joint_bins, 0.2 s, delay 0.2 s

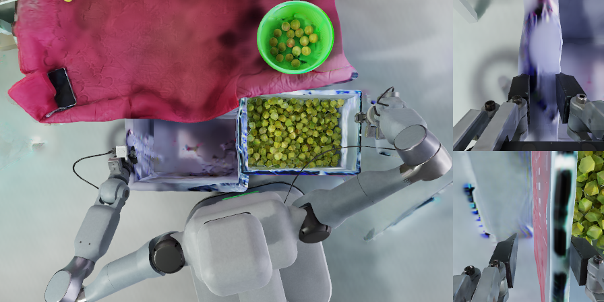R joints -101 -34 -1 98 -51 25 8, 231 -552 265, -4 5 -100, 22 97 3, 43. L joints 148 -11 -76 -121 -79 23 -16, 356 391 282, 53 -7 -85, -20 -98 -5, 20. Camera 278 -92 1842, -2 6 -100, -24 -97 -6

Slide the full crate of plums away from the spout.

129 128 125 126 126 127 130 102 128 131 130 127 126 125 125 41
